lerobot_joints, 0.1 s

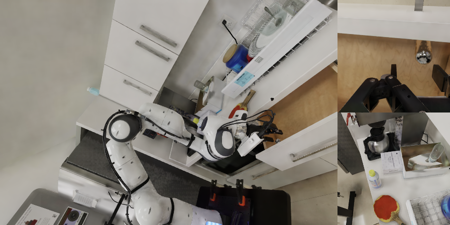R joints -17 36 -17 -142 -29 196 -19, 425 -251 -59, 21 -17 -96, -26 94 -22, 56. Camera 0 -766 542, 49 86 -16, 30 -34 -89
{"j1.pos": -17.3, "j2.pos": 35.9, "j3.pos": -17.4, "j4.pos": -142.2, "j5.pos": -28.7, "j6.pos": 195.7, "j7.pos": -19.0, "grip.pos": 64}

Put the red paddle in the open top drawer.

{"j1.pos": -19.4, "j2.pos": 24.3, "j3.pos": -13.3, "j4.pos": -143.3, "j5.pos": -35.5, "j6.pos": 183.0, "j7.pos": -25.7, "grip.pos": 83}
